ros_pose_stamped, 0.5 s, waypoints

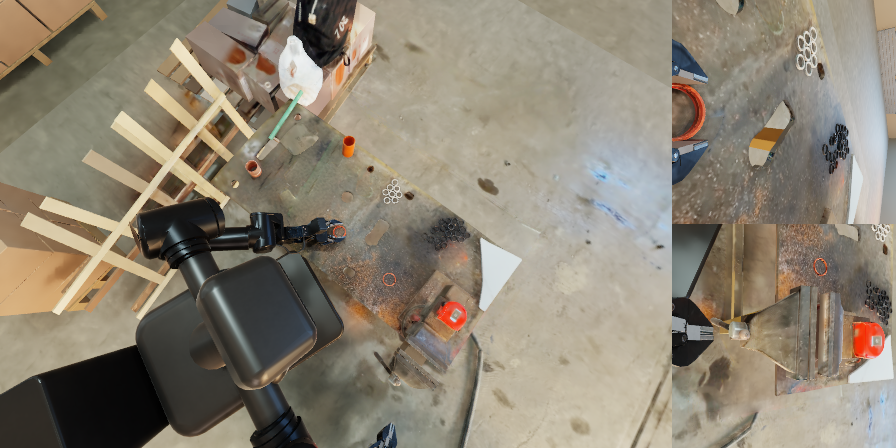R 127 -414 235, 56 19 -80, 32 -95 0, 0. L 323 139 23, 81 -29 -50, -34 -94 0, 47. Camera 205 -24 1034, 12 19 -98, 85 -52 0
right_pose: {position: {x: 0.1273, y: -0.4140, z: 0.2349}, orientation: {x: -0.937, y: -0.155, z: -0.310, w: 0.053}}
right_gripper: {position: 0.0000}
left_pose: {position: {x: 0.3233, y: 0.1390, z: 0.0233}, orientation: {x: 0.854, y: -0.149, z: 0.490, w: 0.085}}
left_gripper: {position: 0.0469}

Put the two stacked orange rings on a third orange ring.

right_pose: {position: {x: 0.1272, y: -0.4139, z: 0.2348}, orientation: {x: -0.937, y: -0.155, z: -0.310, w: 0.053}}
left_pose: {position: {x: 0.3248, y: 0.1369, z: 0.0209}, orientation: {x: 0.852, y: -0.148, z: 0.494, w: 0.087}}
left_gripper: {position: 0.0687}
